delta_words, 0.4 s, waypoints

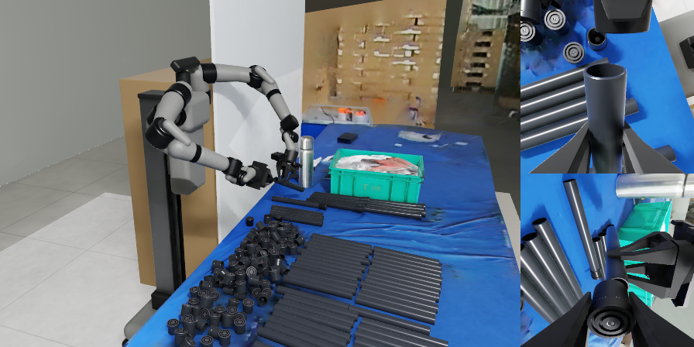R 32 654 1722, 55 47 70, 30 -89 36, 30. L 93 687 1781, -29 89 -36, -77 0 63, 24. Camera 826, 0 34 94, 100 0 0

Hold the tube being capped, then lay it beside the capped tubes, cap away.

R right 3 up 2 tipaway 0 close 12 L up 2 near 1 tipaway 0 close 13
